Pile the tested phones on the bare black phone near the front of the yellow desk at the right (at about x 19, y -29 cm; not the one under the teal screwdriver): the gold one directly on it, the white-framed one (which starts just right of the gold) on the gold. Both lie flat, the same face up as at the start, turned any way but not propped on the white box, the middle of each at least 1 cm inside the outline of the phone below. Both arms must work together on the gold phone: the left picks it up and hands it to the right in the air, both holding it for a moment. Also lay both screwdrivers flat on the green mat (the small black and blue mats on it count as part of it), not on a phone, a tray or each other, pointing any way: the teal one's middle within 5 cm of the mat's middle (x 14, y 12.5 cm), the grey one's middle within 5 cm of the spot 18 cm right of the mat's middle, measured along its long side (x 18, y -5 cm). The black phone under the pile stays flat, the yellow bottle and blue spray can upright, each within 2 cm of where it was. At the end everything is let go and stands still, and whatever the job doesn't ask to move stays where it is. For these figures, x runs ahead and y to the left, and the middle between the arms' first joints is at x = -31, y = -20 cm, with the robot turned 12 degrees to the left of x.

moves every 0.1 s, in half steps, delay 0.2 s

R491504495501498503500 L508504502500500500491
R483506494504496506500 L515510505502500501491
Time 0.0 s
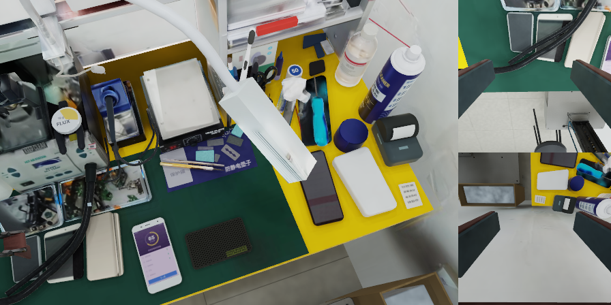C567 R596603306496600497468502595078e587491227 L408666272501600501596499530078e420655220

R464516486507494511500 L532520511504502501493
R446524478510490516500 L548530514504504501500
R426534468513486523500 L568540518506506502500
R414540461517486526500e553476458 L581548522508508502500
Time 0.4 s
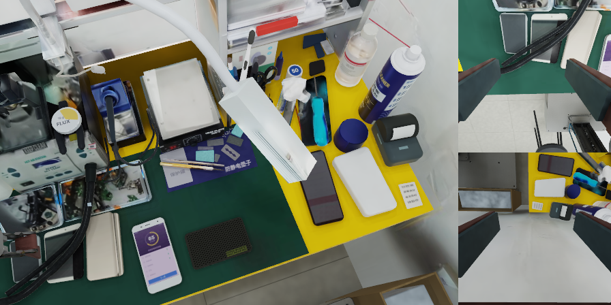C567 R589607303489599501465495593078e589490223 L414670273500600503596499527070e423658218

R417538458515486526500e566474471 L578548519508508501500
R419536459515484526500 L572544517506506502500e549528474
R435528468510488520500 L559536513504504501500e540520481
R449522475508492515500 L549528512504504499500
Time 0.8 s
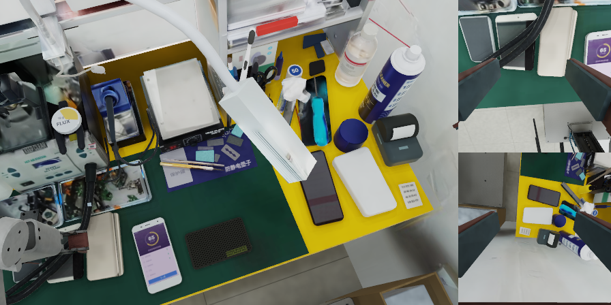C567 R571617295469594512458475587078e597486217 L430679278498600509598500522070e431663213

R466514487507494511500e543488516 L529520507
R478506491502496507500e539490517 L518512504502500501500
R488500498 L508504502
R497496503 L502502501
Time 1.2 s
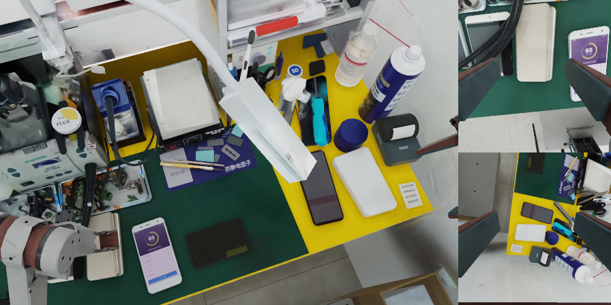C567 R563621290461591514457468584078e604484218 L437684280497599512598500519070e436666211

R499496504
R499496504
R499496504
R498496506
R499496504
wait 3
L501510498496500499500
L497520495494500498500
L495542490490500499500
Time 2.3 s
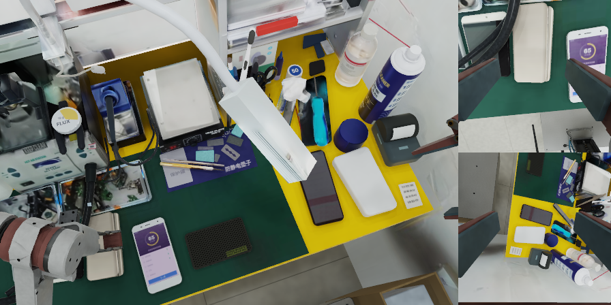C567 R563621290461591514457468584078e606484220 L438685280498599511598500520070e436667209

L492562485484500497500
L494562485486500498500
L495554490492500499500
L496538492
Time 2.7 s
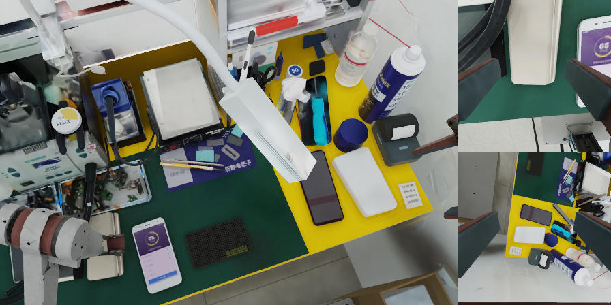C567 R563621290460591514457468584078e606484220 L437697277500600502598500520070e436668207

L497524495
L500510500
hold
hold
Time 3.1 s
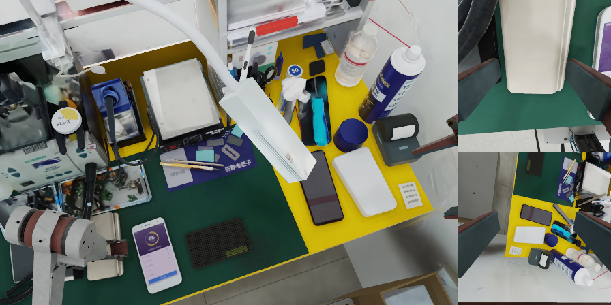C567 R563621290460591514457468584078e606484220 L437701277500600501598500520070e435669204

hold
L501502498
L499504497
L498504499498502499500
hold
L500504500
L501506498
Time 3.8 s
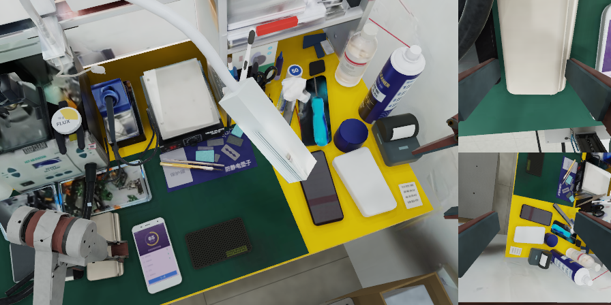C567 R563621290460591514457468584078e606484220 L437702276500600500598500519070e435669204

L500504500
L500502500
L498504499
L500504500
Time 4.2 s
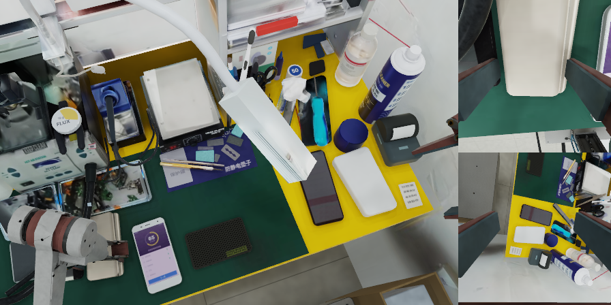C567 R563621290460591514457468584078e606484220 L437703277500600500598500519070e435669204

L500504500
L500500500
L500500500
L498500499
L501498498
L501496498
hold
L500498500500500500478
L500498500500500500478
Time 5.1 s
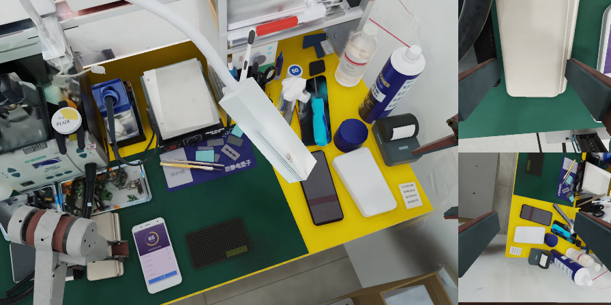C567 R563621290460591514457468584078e606484220 L437702277500600500598500518067e435669204

L502498501500500500485
L503498499500500500488
L502500501500500500488
L500500500500500500488
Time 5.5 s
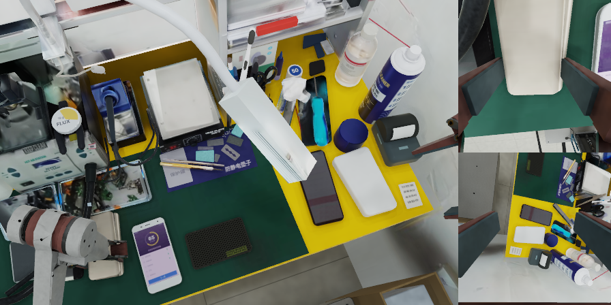C567 R563621290460591514457468584078e606484220 L438702277501600500598499518061e435669204

R497504497497502501500 L498492499
R493506496497504503500 L500484500
R484512491491512503500 L509476497
R479516487485518506500 L518472497
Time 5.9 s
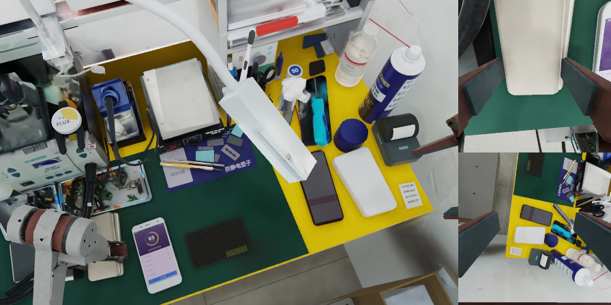C567 R562621290459590513460470586078e605484222 L437700276500600499598500518061e436669205

R473524481479522508500e498502539 L537470497500508500490
R463528478474528510500e496504551 L556468495500516500490
R454536473471530512500 L567464501502532501490
R453540470468534513500 L572462506502548501490e492482531
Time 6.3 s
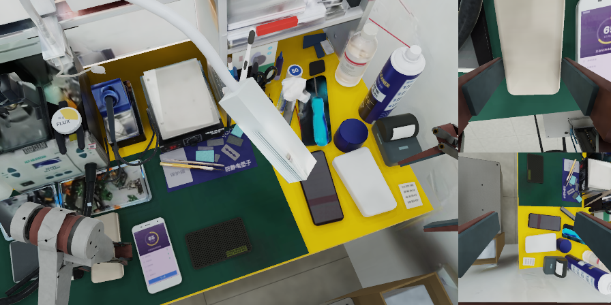C567 R556626286456590507476481595078e604485228 L445695275500600499599500513061e438667209

R451546469468532513500 L568472512500554500490e483478534
R449550469469530511500 L561482513500556500490
R445556468472526508500 L557488512500556500490
R443560467475522507500 L557490512502556501490
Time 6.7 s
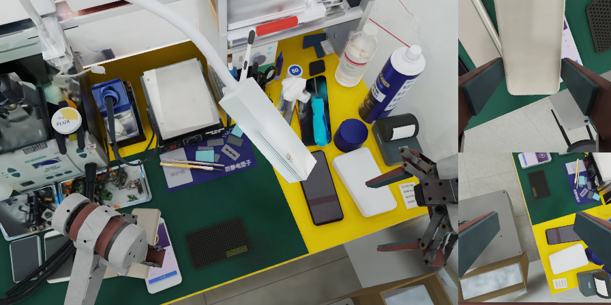C567 R545635280448585499502503600078e601489243 L460688276500600499596500473060e438664215

R444568471480512504500 L557492512502556501490
R445574480489504503500 L555494512500558500490e483472534
R449578496499496504500 L555494512500558500490e482470536
R449578509504492508500 L553492513501556503490
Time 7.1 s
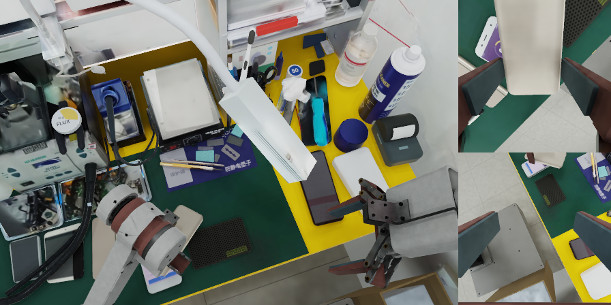C567 R531651275444583493511516598078e595501266 L474687279501600499570499429060e437658222

R452574518507490511500 L554492514501556503490
R459572522511488510500 L554494514500556500490
R467564523510488509500 L549494512500548500490
R474556523510488509500e474566546 L543494510500544500490
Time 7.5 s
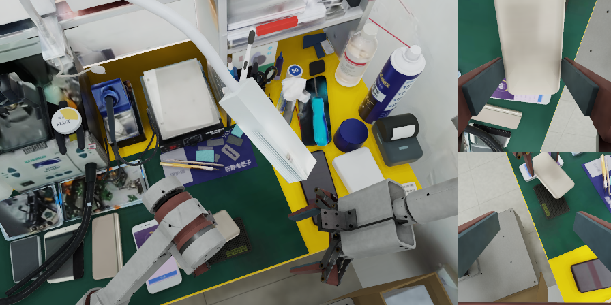C567 R520666280438578494501508600078e588516282 L486686282500600500534500406060e436652229

R479544520510492508500 L534494507500536500490
R485534514507494504500 L527496507502526501490
R489522509503496503500 L518498504500518500490
R494512506501498503500e510518520 L510498501500510500490e516502501
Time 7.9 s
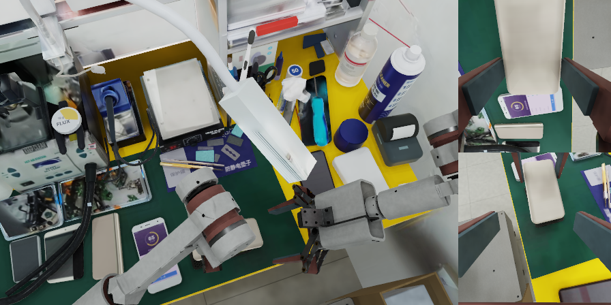C567 R516674284435576495494502600078e584526289 L492685283500600500511500401060e437649233

R497506501e514510515 L506498502e516506497
hold
hold
hold
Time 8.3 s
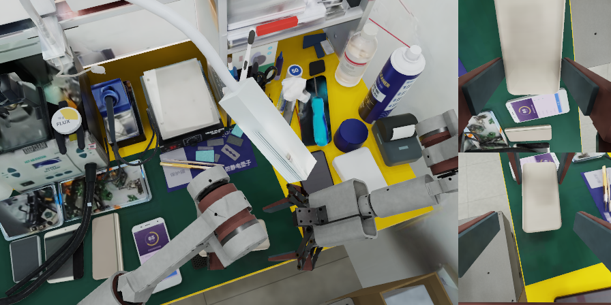C567 R515676284434575495493501600078e584529291 L494684284500600501506501400060e439648234

hold
R495506503
R487510506502498501500
R479518506501496503500
R475524507499496502500e499534523
R476526503e501534521
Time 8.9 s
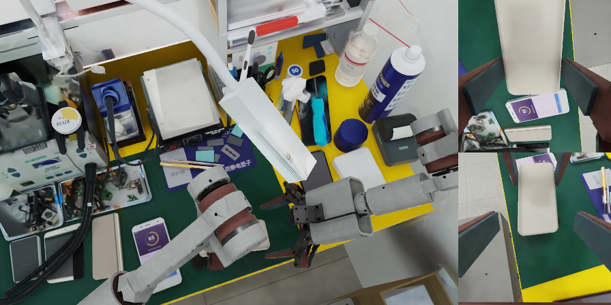C567 R513678286433574495492500600078e583531293 L494684284500600501506501400060e439648234

R475524500499498502500
R482518498
R488514498
R494506498
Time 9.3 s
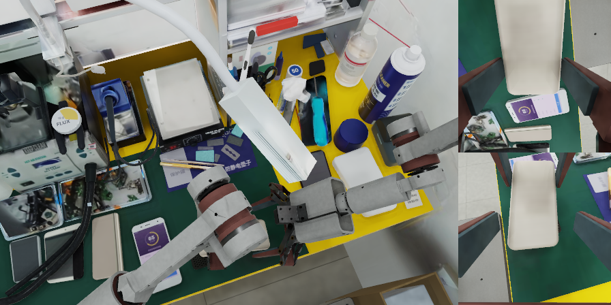C567 R508683287433574493490500600078e582537295 L494684284500600501506501400060e439648234

Re506504506
Re508502507
hold
hold
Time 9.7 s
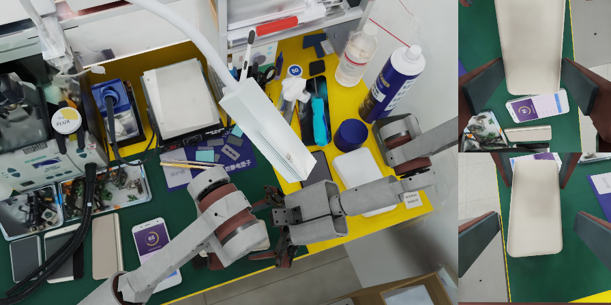C567 R506683286433574493490500599078e582538296 L494684284500600501506501400060e439648234

hold
R500500500500500500468
R500500500500500500468
R500500500500500500478
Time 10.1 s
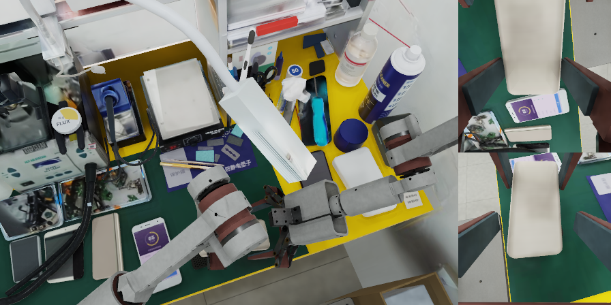C567 R507683286433574493490500599063e582538296 L494684284500600501506501400060e439648234

R500500500500500500491
R500500500500500500490
R500500500500500500490
hold
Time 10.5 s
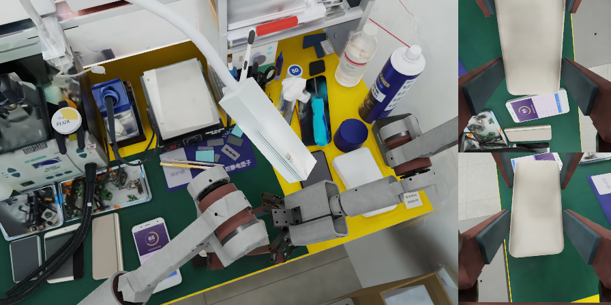C567 R507683286433574493490500599057e582538296 L494684284500600501506501400060e439648234

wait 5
L500500500500500500519
L500500500500500500519
L500500500500500500515
hold
hold
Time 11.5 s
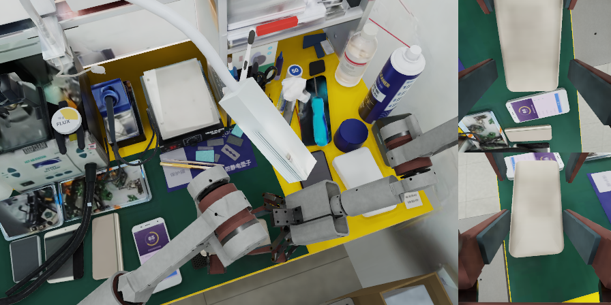C567 R507684286433574493490500599057e582539296 L494684284500600501506501400078e439648234

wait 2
R508500502 L496490501
R518500504500502500490 L494480500
R527502513500516500490 L488470498500494500500
R531504523500528500490 L479460500500486500500
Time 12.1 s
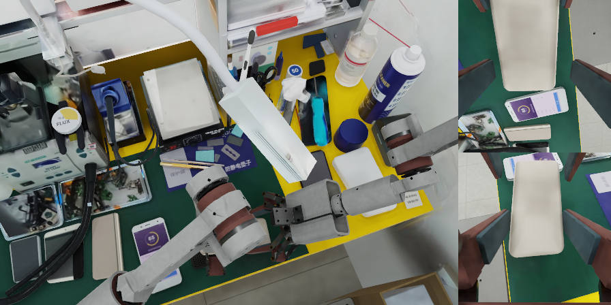C567 R509684287433574495493500600057e582538296 L493682283499600500507500400078e439648234

R534508532499540497490 L480478498503472499500
R535508541499550497490 L480496496503460497500
R540510540498556499490 L475504492503450497500
R543512541500558500490e466514487 L471506493503440497500
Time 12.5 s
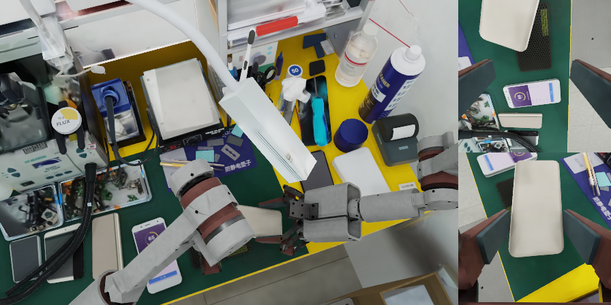C567 R517685296435574518528501596057e579539295 L488677283500600502532502405078e440650232

R550514535499558497490e471520493 L471508491503438497500
R553516530497560497490 L471508491505438497500
R557516525498558499490 L471508491503438497500e496524473
R562518522500558500490e487536508 L470508490503436497500e493520477
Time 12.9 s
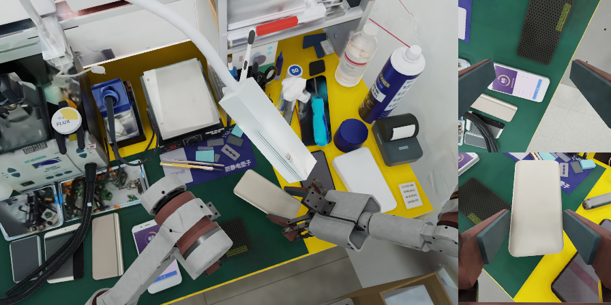C567 R526687304448575542564501577057e574542293 L482678282500600506569504427078e442655227

R564520517499556497490e501540521 L467508491505436497500
R564520510496554499490 L470510488503438497500
R556518510498544499490 L472508489503438497500
R544516508500536500490e515538526 L471506491503438497500e506518477
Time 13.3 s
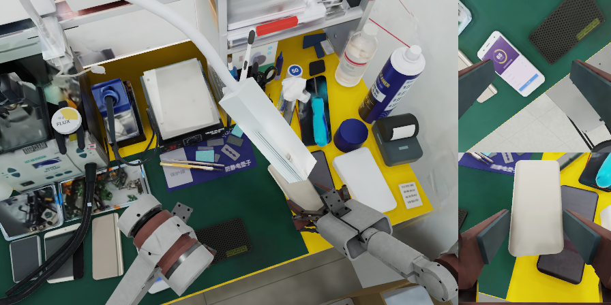C567 R542691309474575561592500539057e571550294 L474680280499600509597504476078e443661220

R530520505499526502490e526546536 L473508491503442497500e498514480
R519530500497516501490 L475506492505446497500
R510524501498508499490 L479504493503458497500
R501518498e522532524 L485506495501468498500
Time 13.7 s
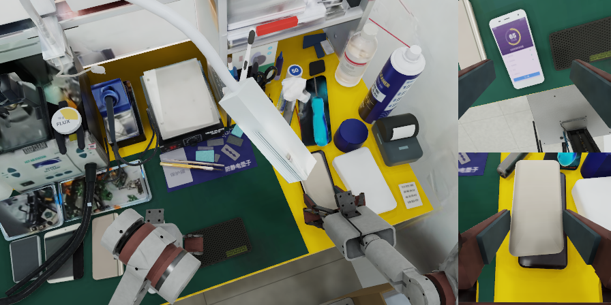C567 R547695309485575564597500523057e572556298 L469681278496599511599502517078e446664216

R500508500e529530526 L490504497501478498500
R504506499 L495502496501488498500e481500500
L496500499500494500500e476498503
L496500501
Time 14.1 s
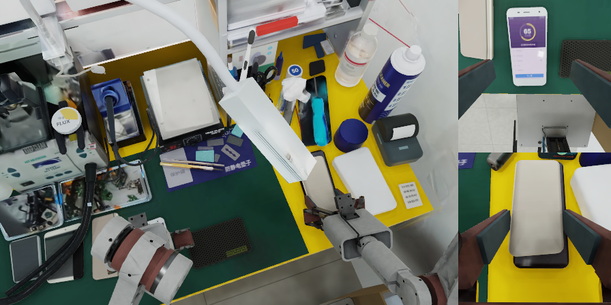C567 R547697309485576564598501522057e575561301 L467682277496599511594500535078e447665214

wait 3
R500502500
R500504500
R500504500
R500504500e518520514
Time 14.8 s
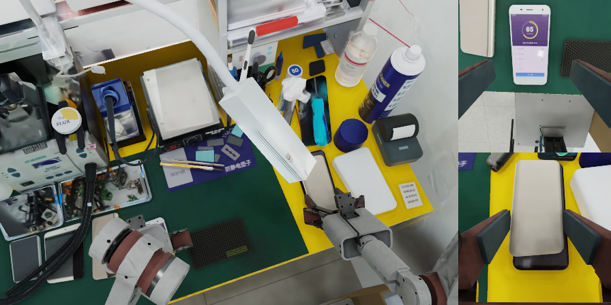C567 R547698310485576564598501522057e576562302 L466682277496599511594500535078e445665214

R500504500e522524518
R501506498
R501506498
R500506500
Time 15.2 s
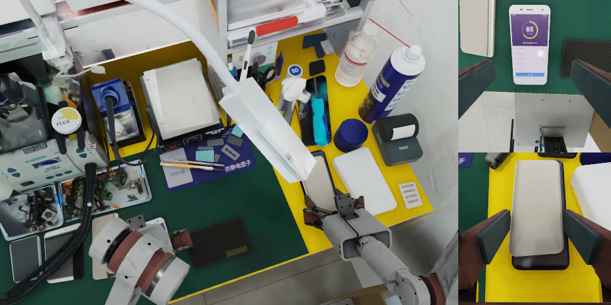C567 R547699309485576564598501522057e578565304 L466682277496599511594500535078e445665214

R500504500e511516510
Re515516511
R501506498
R500506500
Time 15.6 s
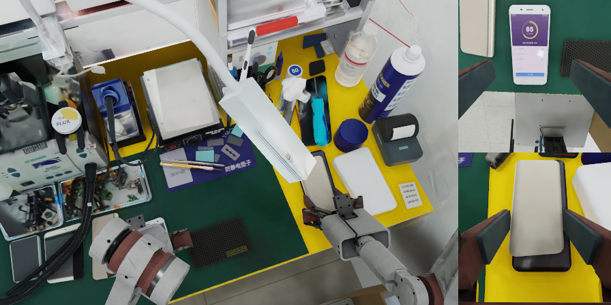C567 R547699309485576564598501522057e579566305 L466682277496599511594500535078e445665214

R500504500
hold
R500504500
R500506500e510516508
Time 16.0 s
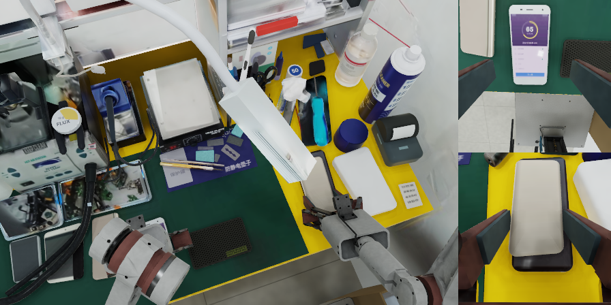C567 R547700310485575564598501522057e580568305 L466682277496599511594500535078e445665214

R500506500e512516508
R500500500
R500500500
hold
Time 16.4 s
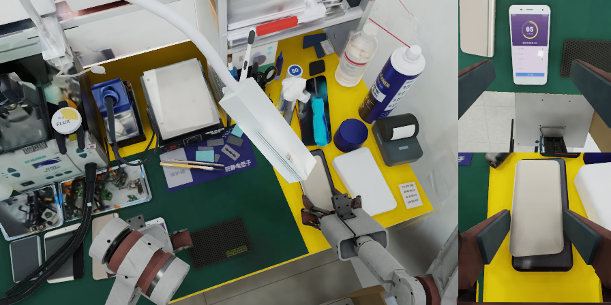C567 R547700310485575564597500523058e581569306 L466682277496599511594500535078e445665214

R501500498
R501498498
hold
R500500500500500500514
R500500500500500500510
R500500500500500500507
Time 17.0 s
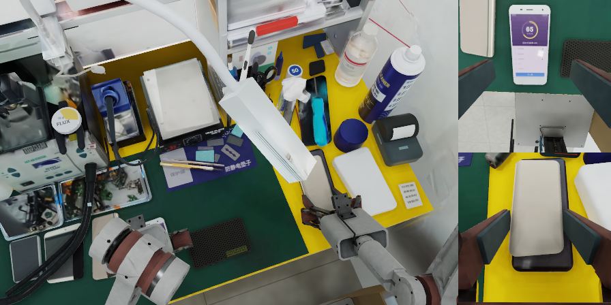C567 R547700310485575564597501523062e581569306 L466682277496599511594500535078e445665214

hold
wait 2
R499490502504500501500
R499480504506500502500
R494470511510502501500
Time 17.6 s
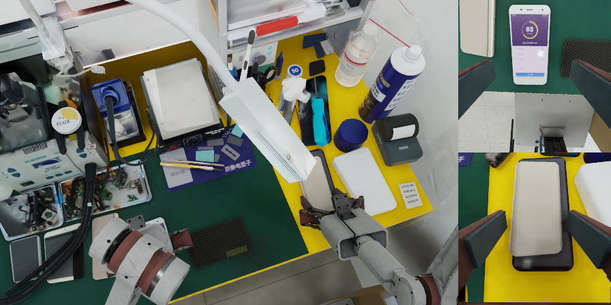C567 R547699311485574565598501522066e581569306 L466682277496599511594500535078e445665214

R489462520518506504500
R472468535523516507500
R457476549527526509500e466550487
R447482552528528511500e470566488
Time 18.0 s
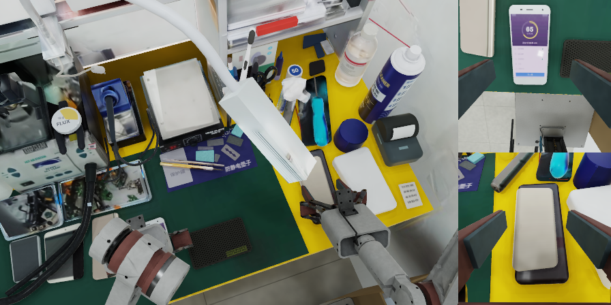C567 R543691318489562577599502512066e576572303 L466682277496599511594500535078e445665214

R450490549526530511500
R460492540520524509500
R464492533517518507500e490556492
R478496522511512504500e508552502
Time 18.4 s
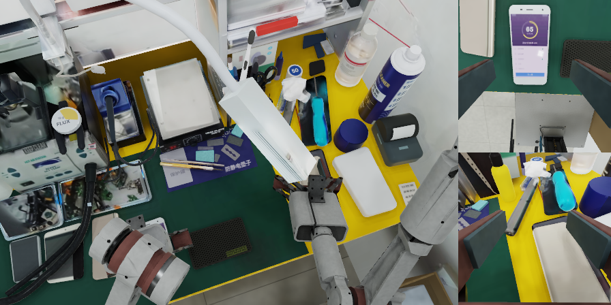C567 R534688328501548588600508495066e570582300 L466682277496599511594500535078e445665214

R487504508505508504500
R496500505
hold
hold
